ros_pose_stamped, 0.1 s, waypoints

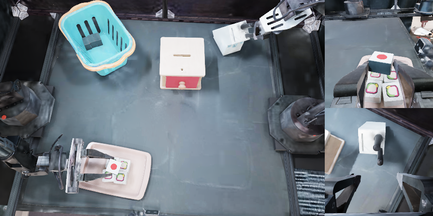R 228 -313 200, 29 17 -94, 45 -89 -2, 61. L -183 135 81, 4 -99 -11, -100 -4 0, 41. Camera -283 -21 827, 36 1 -93, 6 -100 1
right_pose: {position: {x: 0.2281, y: -0.3132, z: 0.2001}, orientation: {x: -0.959, y: -0.228, z: -0.164, w: 0.048}}
right_gripper: {position: 0.0608}
left_pose: {position: {x: -0.1833, y: 0.1348, z: 0.0812}, orientation: {x: 0.537, y: -0.516, z: 0.482, w: 0.461}}
left_gripper: {position: 0.0410}

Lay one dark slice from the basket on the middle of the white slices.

right_pose: {position: {x: 0.2281, y: -0.3137, z: 0.1994}, orientation: {x: -0.958, y: -0.230, z: -0.165, w: 0.049}}
right_gripper: {position: 0.0616}
left_pose: {position: {x: -0.1852, y: 0.1372, z: 0.0510}, orientation: {x: 0.544, y: -0.506, z: 0.488, w: 0.459}}
left_gripper: {position: 0.0000}
